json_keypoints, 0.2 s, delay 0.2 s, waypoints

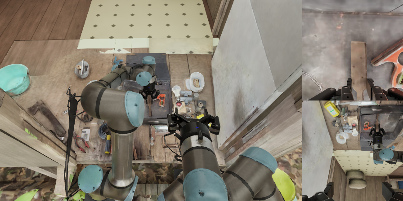R 146 -164 566, 86 -10 -50, 9 100 -5, 87. L 513 -21 39, -31 0 -95, 1 -100 0, 30. Camera -145 -39 1086, 54 1 -84, 0 -100 -1
{"right": {"points": [42.6, -152.0, 625.9, 141.4, -217.2, 568.7, 150.6, -110.4, 563.5]}, "left": {"points": [550.6, -20.7, 152.8, 513.3, -45.7, 38.7, 513.0, 4.5, 38.8]}}

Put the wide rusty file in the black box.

{"left": {"points": [560.3, -20.9, 172.8, 523.2, -50.2, 58.7, 522.9, 8.5, 58.8]}}
